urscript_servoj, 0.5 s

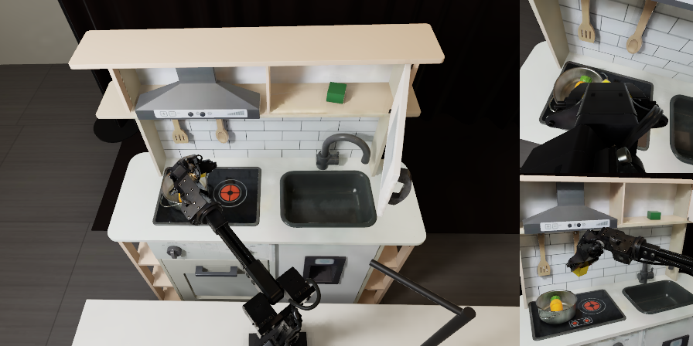R joints 37 -9 2 -29 55 31, 327 168 186, 76 7 -65, 19 -98 11, 40. Camera -199 8 831, 62 2 -79, -1 -100 -4
servoj([0.6489, -0.1518, 0.0429, -0.5079, 0.9580, 0.5494])
rq_move(50)

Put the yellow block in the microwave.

servoj([0.5227, -0.3326, 0.1734, -0.5532, 0.8554, 0.5508])
rq_move(111)
